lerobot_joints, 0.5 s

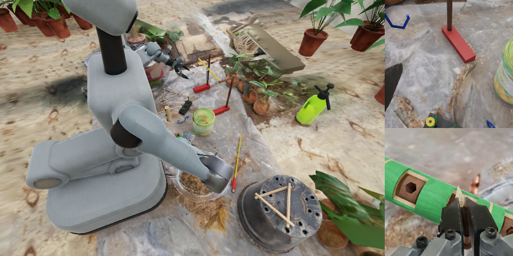R joints -14 61 -91 100 77 -6 42, 276 26 83, 36 38 -85, 73 -68 0, 7. L joints 87 -55 -72 -106 -10 37 61, 415 442 376, 72 -33 -61, -41 -91 1, 101. Camera 61 -565 1149, 21 56 -80, 94 -35 0
{"right_j1.pos": -14.0, "right_j2.pos": 61.0, "right_j3.pos": -91.5, "right_j4.pos": 100.0, "right_j5.pos": 77.1, "right_j6.pos": -6.3, "right_j7.pos": 41.9, "right_grip.pos": 7, "left_j1.pos": 87.3, "left_j2.pos": -55.0, "left_j3.pos": -71.9, "left_j4.pos": -106.1, "left_j5.pos": -10.4, "left_j6.pos": 36.9, "left_j7.pos": 60.7, "left_grip.pos": 100}

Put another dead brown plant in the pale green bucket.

{"right_j1.pos": -14.0, "right_j2.pos": 60.0, "right_j3.pos": -90.0, "right_j4.pos": 101.9, "right_j5.pos": 76.8, "right_j6.pos": -7.9, "right_j7.pos": 42.7, "right_grip.pos": 0, "left_j1.pos": 87.3, "left_j2.pos": -55.0, "left_j3.pos": -71.9, "left_j4.pos": -106.1, "left_j5.pos": -10.4, "left_j6.pos": 36.9, "left_j7.pos": 60.7, "left_grip.pos": 100}
